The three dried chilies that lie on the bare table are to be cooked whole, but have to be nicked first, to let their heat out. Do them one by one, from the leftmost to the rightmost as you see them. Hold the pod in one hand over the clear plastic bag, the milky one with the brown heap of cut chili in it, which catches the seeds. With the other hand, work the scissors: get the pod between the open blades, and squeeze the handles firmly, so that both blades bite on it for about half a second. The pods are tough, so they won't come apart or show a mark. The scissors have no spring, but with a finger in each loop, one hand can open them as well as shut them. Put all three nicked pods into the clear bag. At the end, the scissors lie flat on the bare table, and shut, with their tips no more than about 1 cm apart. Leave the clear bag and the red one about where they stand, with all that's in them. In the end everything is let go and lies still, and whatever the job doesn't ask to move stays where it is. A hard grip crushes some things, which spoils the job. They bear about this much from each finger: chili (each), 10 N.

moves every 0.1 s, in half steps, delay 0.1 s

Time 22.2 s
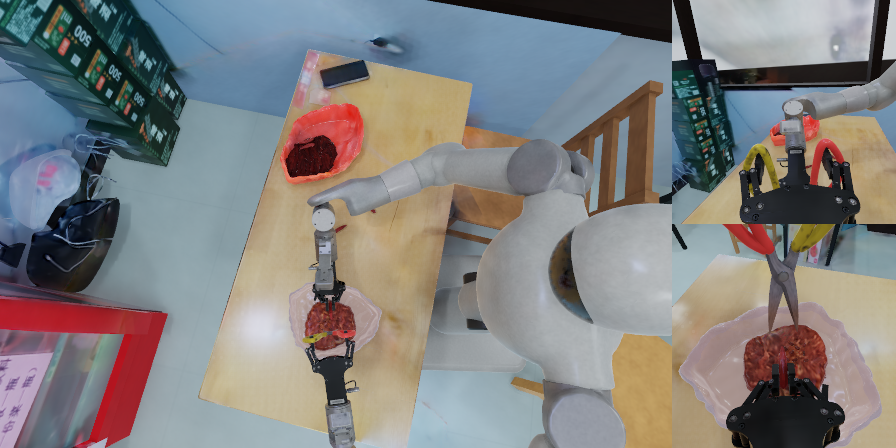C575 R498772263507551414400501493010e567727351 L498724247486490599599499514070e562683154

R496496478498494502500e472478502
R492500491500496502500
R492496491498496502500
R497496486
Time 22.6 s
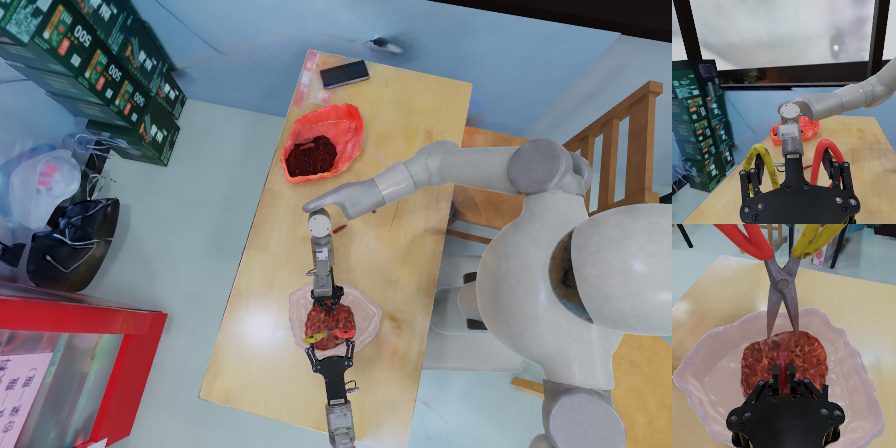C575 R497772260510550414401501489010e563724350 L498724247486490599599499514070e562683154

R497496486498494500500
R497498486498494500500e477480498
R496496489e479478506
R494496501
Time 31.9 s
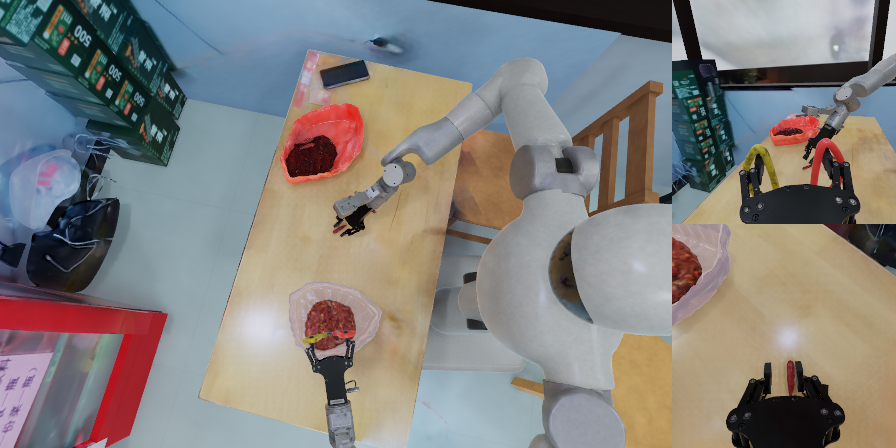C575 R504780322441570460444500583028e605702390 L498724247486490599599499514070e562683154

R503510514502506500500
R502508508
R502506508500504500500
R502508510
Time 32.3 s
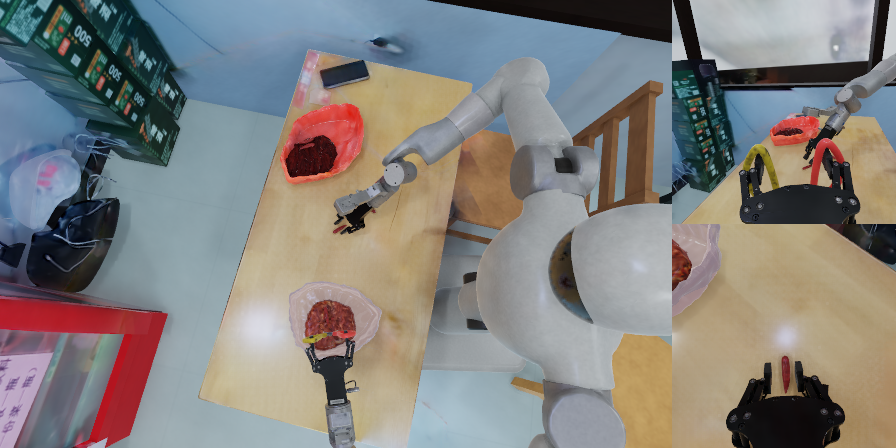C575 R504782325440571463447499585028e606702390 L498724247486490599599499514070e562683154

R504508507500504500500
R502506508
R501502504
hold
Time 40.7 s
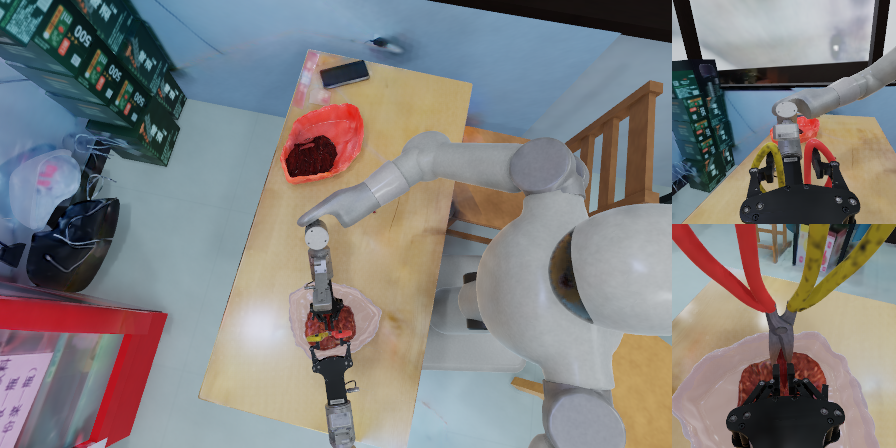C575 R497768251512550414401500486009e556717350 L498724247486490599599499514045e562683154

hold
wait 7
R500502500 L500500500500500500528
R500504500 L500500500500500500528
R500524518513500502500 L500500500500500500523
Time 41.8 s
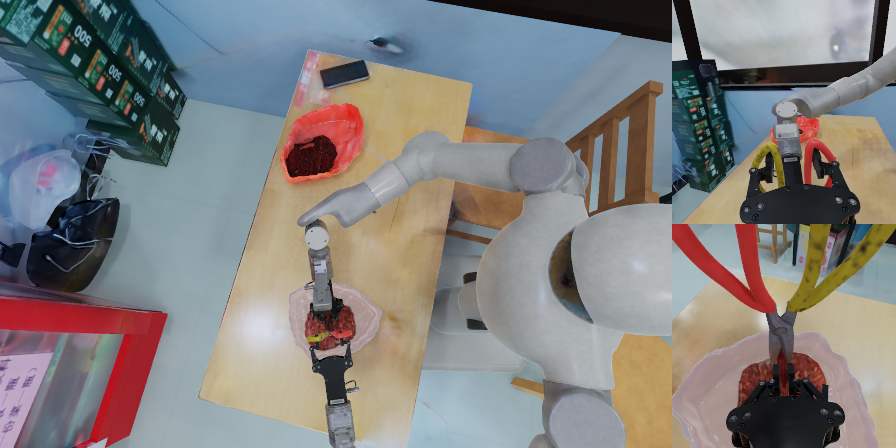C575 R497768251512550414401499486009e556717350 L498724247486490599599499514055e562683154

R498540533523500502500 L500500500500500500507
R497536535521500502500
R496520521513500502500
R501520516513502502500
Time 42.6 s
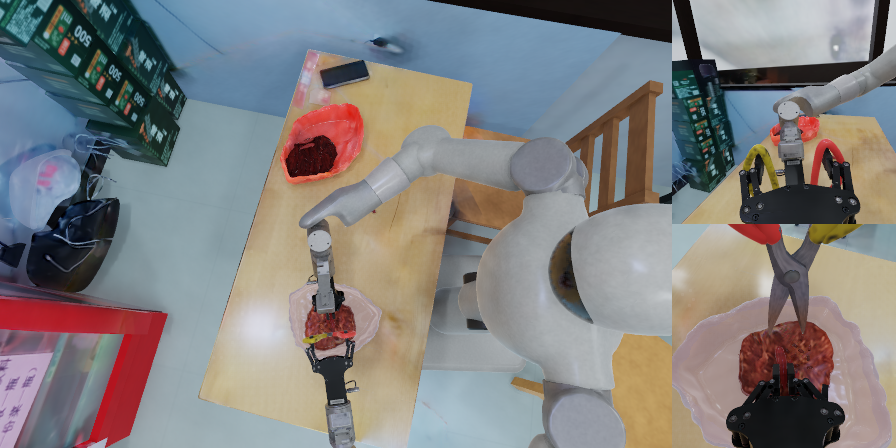C575 R498778258511565425401500486009e555715353 L498724247486490599599499514070e562683154

R500512510507500503500
R500512510506500501500
R500512508506500501500
R500512508
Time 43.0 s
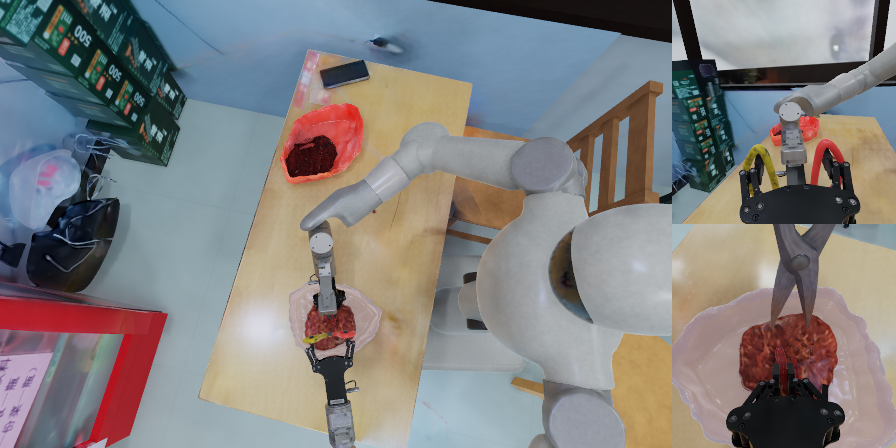C575 R498780260510569428401500485009e555714353 L498724247486490599599499514070e562683154

R502512508506502501500
R501510506
R501504504
R499504504
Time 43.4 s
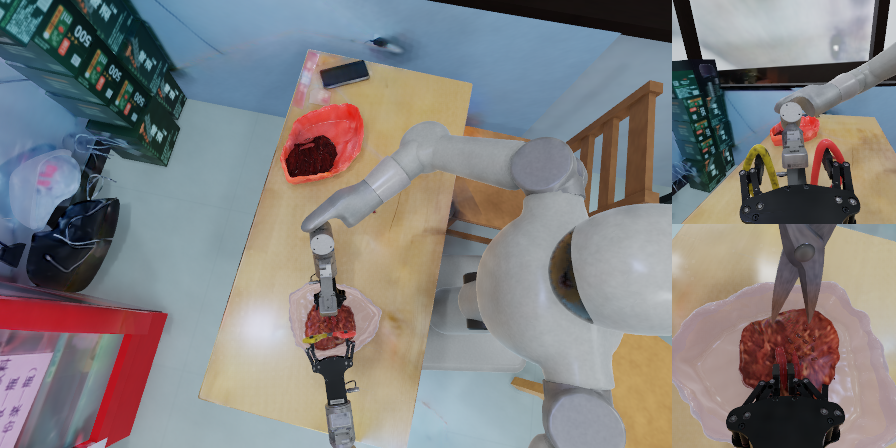C575 R499781260510571430401500486009e555713354 L498724247486490599599499514070e562683154

R499504504
R498504502
hold
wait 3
R500498500500500500520
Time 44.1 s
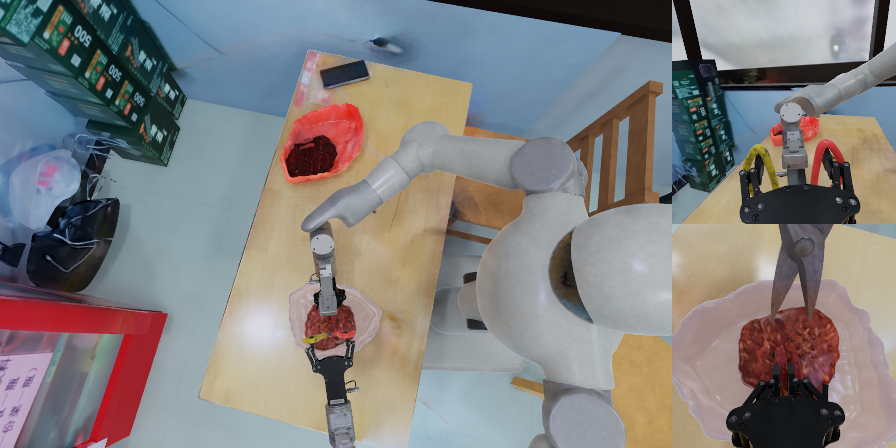C575 R499781261510571430401500486009e555713354 L498724247486490599599499514070e562683154

R500496500500500500520
R498460523500498500514
R497424546
R498430562498494502500
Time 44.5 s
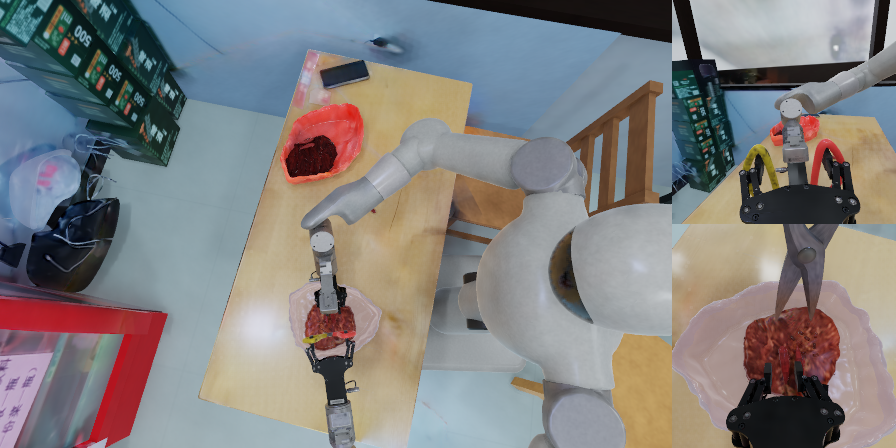C575 R499777263511571431401501485028e555712356 L498724247486490599599499514070e562683154

R509456565498490500500
R515472562500490500500
R519482564500488502500
R524492567500484500500
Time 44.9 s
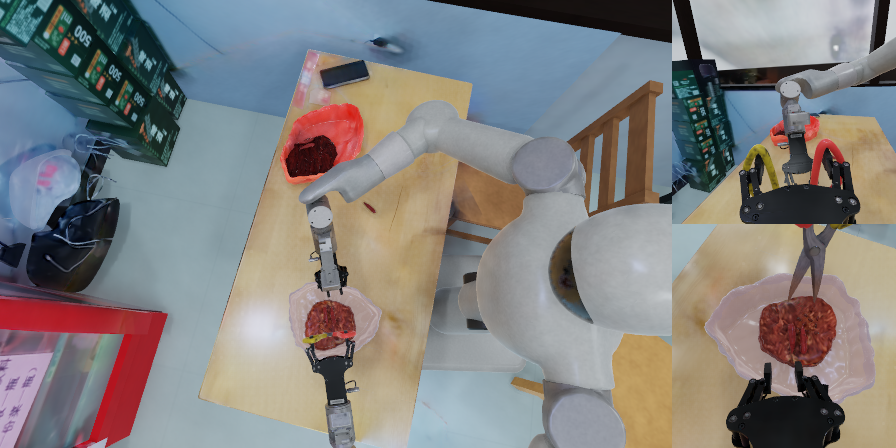C575 R501768276515571431402500478028e557706365 L498724247486490599599499514070e562683154

R524498567500484500500e508470531
R524498567500484500500e506466529
R523498573502484500500
R522498569502486500500
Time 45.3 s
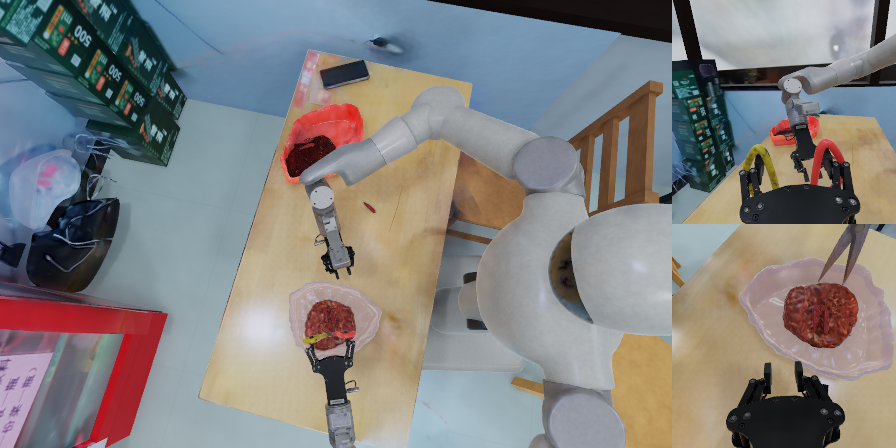C575 R507767289524570433406500466028e560701371 L498724247486490599599499514070e562683154

R524500567500486500500
R526500568500484500500
R526500566502484500500e498450523
R522500569502484500500
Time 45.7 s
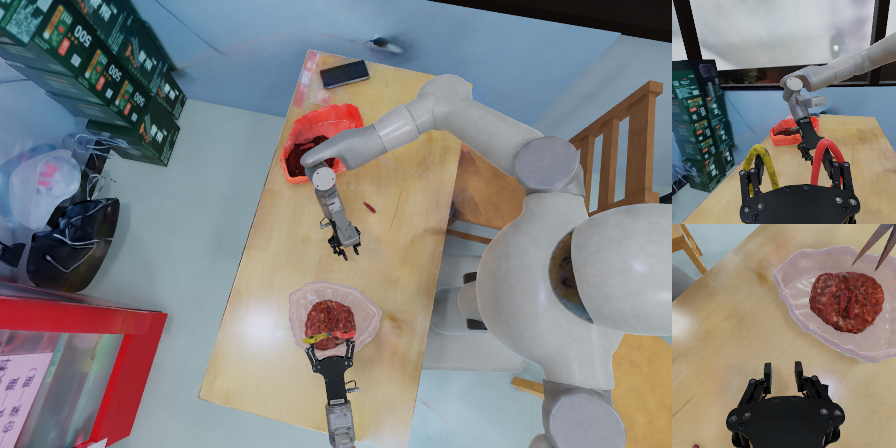C575 R513768302533570436411500454028e562697375 L498724247486490599599499514070e562683154

R517498574502484502500
R518500572502486502500
R516508568502486502500
R518518568502486502500
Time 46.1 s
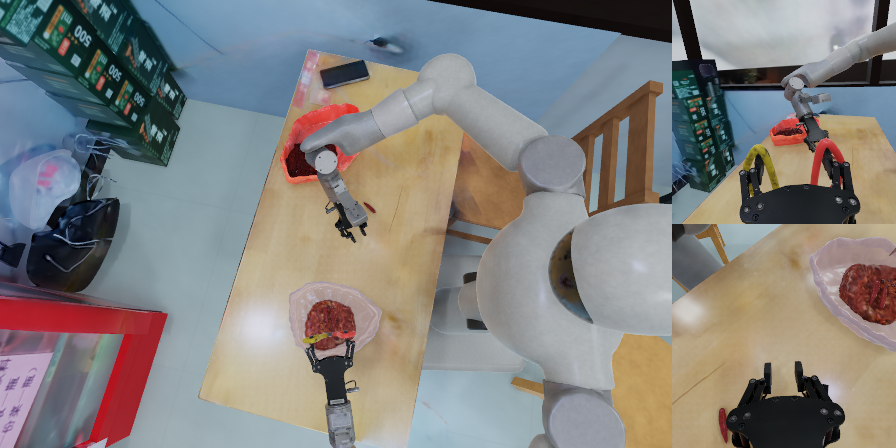C575 R519769316540570441417500444028e560687378 L498724247486490599599499514070e562683154

R517522564502486502500
R518526560502486500500
R516532558502486500500
R515530552502488500500
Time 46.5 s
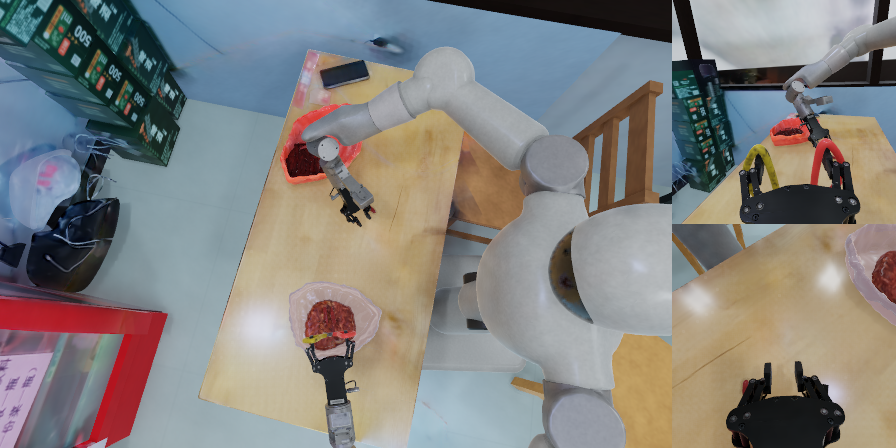C575 R523774329545570445423500436028e557682376 L498724247486490599599499514070e562683154

R509520533502492500500
R507516525500494500500
R509516525500494500500
R509516527502494500500
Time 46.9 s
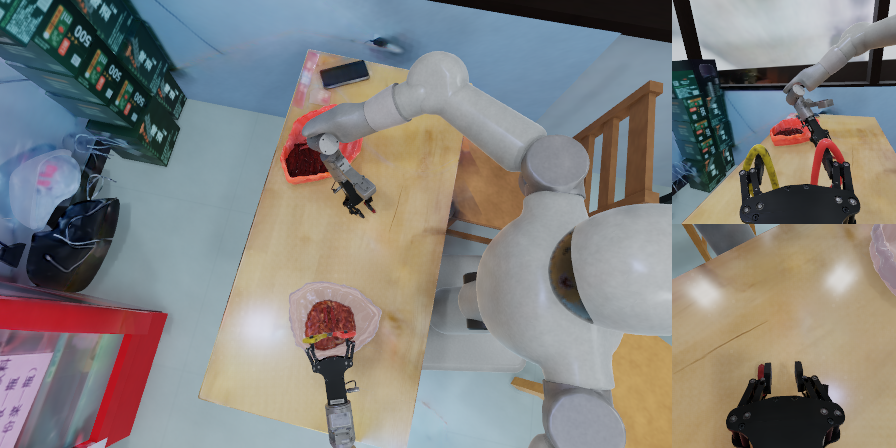C575 R525779336548571448427500432028e554682373 L498724247486490599599499514070e562683154

R510514520500494500500
R509512516
R507510513500496498500
R506508509
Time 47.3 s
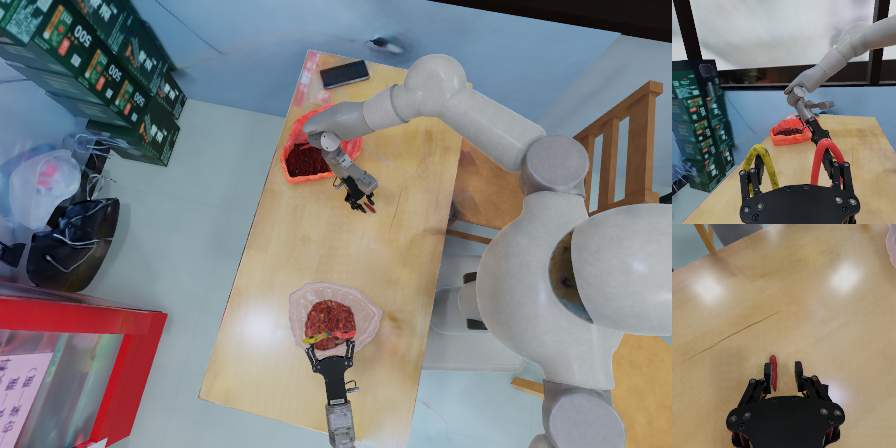C575 R526781341549570449429499430028e553682372 L498724247486490599599499514070e562683154

R502506510e497504496
R502504508500498500500
R504506507
R505506507500496500500
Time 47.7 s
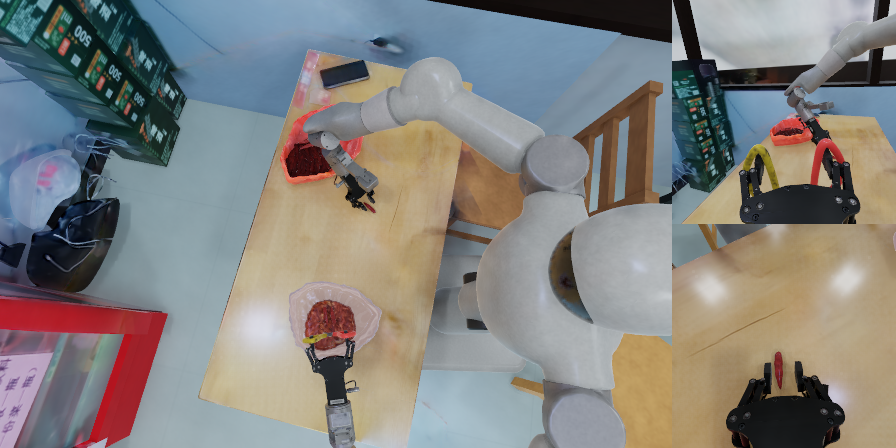C575 R527782342550570450430500429028e551683370 L498724247486490599599499514070e562683154

R505506505
R504504501
hold
hold
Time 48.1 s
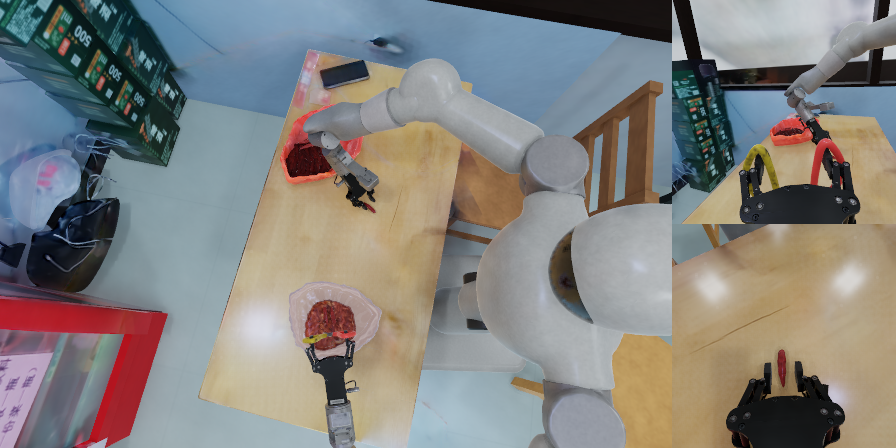C575 R527783344551571451431500428028e551683369 L498724247486490599599499514070e562683154

hold
R502504500
R504508499
R502510500
R502510500
R502510500
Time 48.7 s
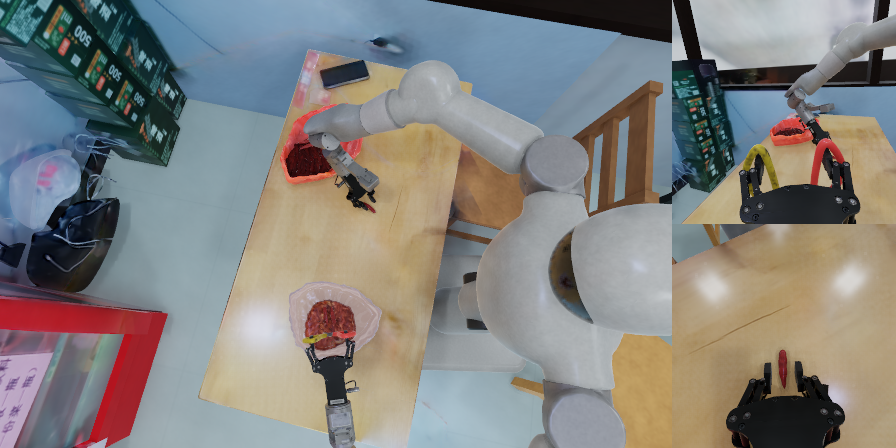C575 R528784343551570451431500428028e551684369 L498724247486490599599499514070e562683154

R500510500
R500510498
R500508498e507512503
R500508500e507512503
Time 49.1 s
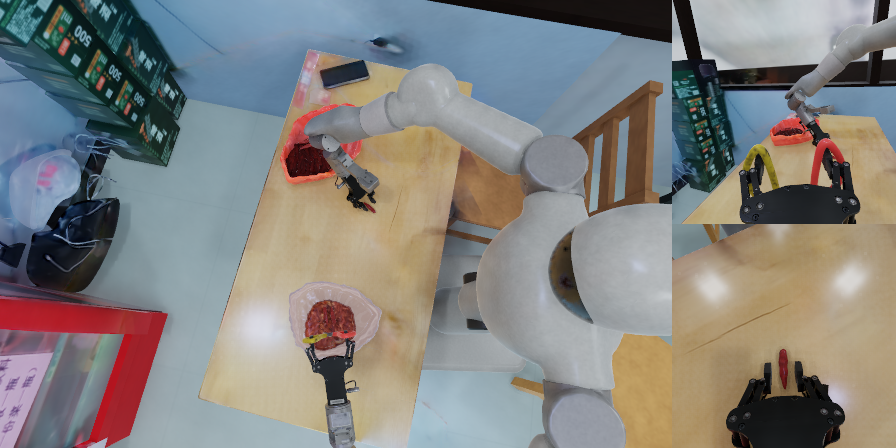C575 R528786343551570451431500428028e550686368 L498724247486490599599499514070e562683154

R502510500
R502510502
R500508498
R500506498
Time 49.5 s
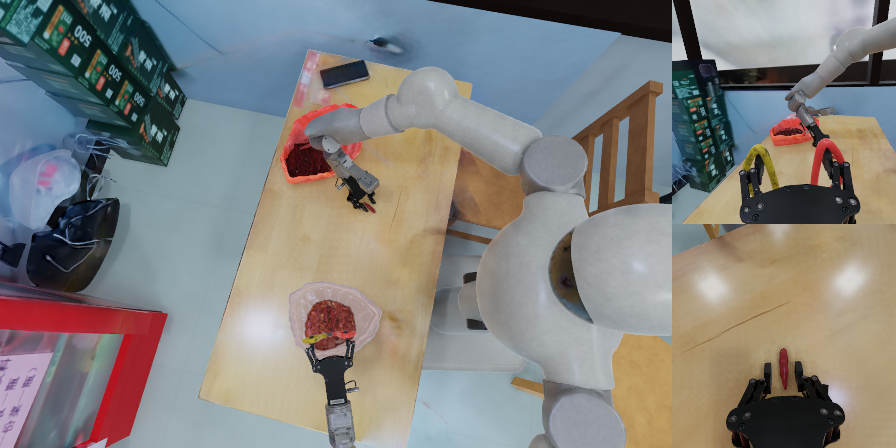C575 R528788343551571451431500428028e550688368 L498724247486490599599499514070e562683154

R500506498
R498506500
R500506500
R500500500
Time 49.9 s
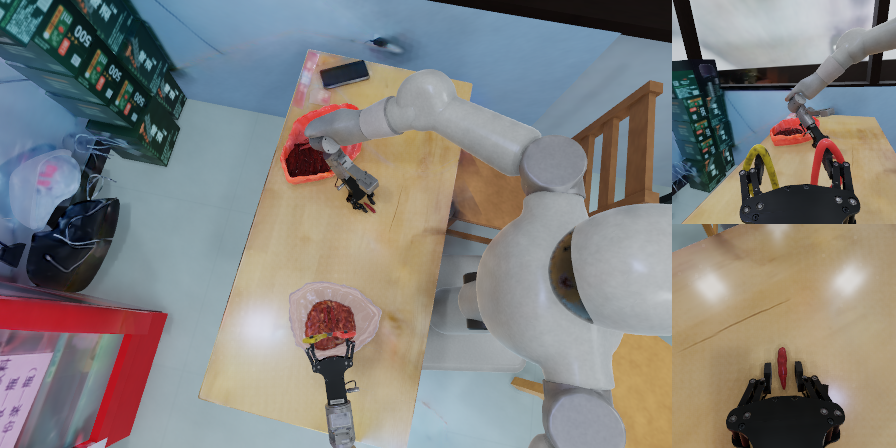C575 R528789343551570451431499428028e550689367 L498724247486490599599499514070e562683154

hold
R500498500
R502496500
hold
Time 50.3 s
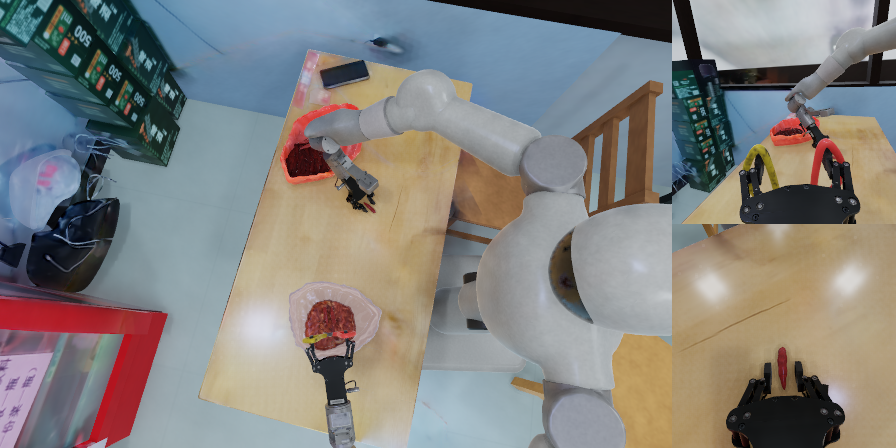C575 R528789343551570451431500428028e550689367 L498724247486490599599499514070e562683154

hold
hold
hold
R498500502498500500481
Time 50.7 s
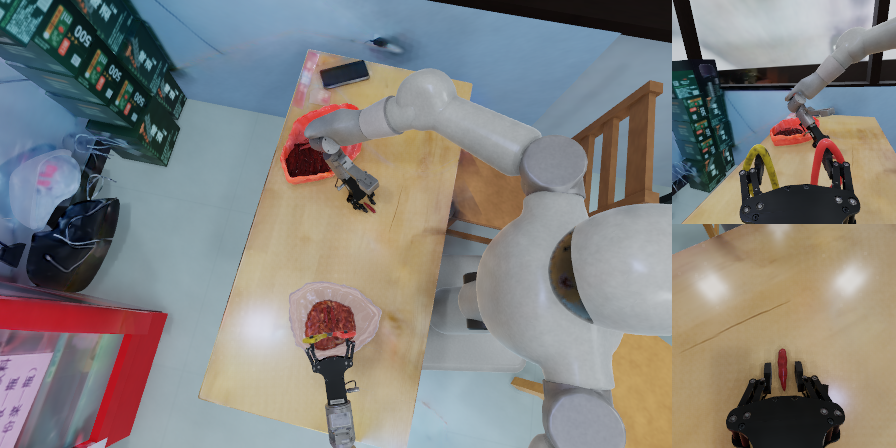C575 R528788343551570451431500428028e550688367 L498724247486490599599499514070e562683154

R500502500498500500481
R500504502502498500488e505504503
Re505504505
hold
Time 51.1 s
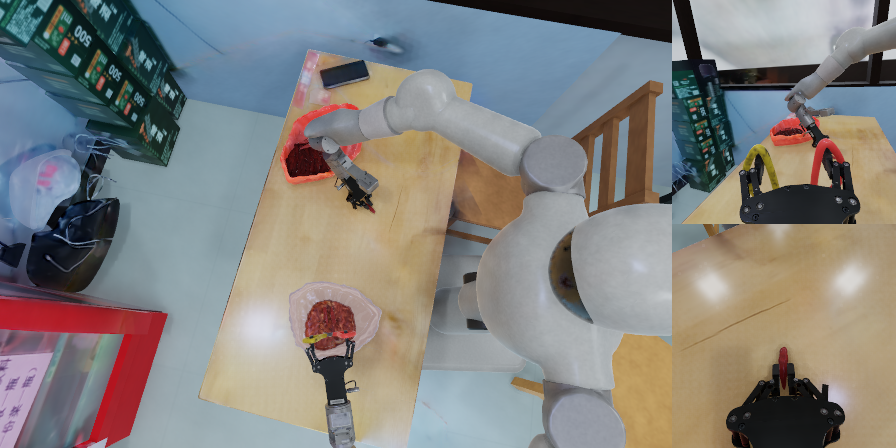C575 R527789343551571451431500427009e550688367 L498724247486490599599499514070e562683154

hold
hold
hold
hold
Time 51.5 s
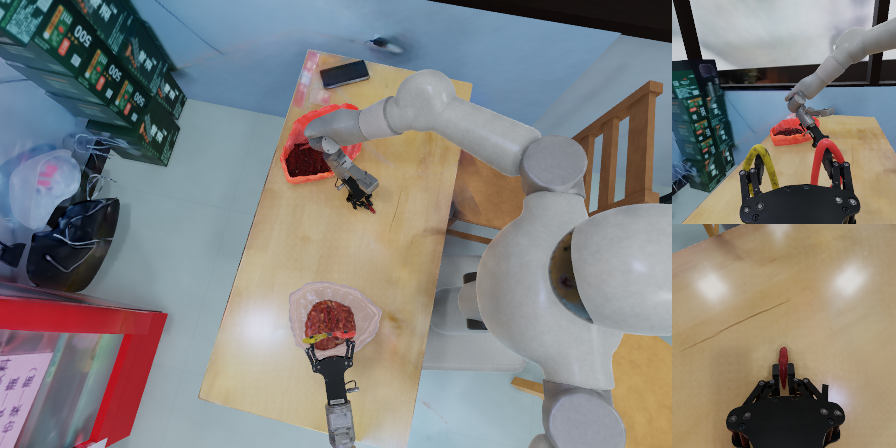C575 R528789343551570451431500427009e550688367 L498724247486490599599499514070e562683154

hold
R494462481498504500500
R486424462496510499500
R470412441494514501500
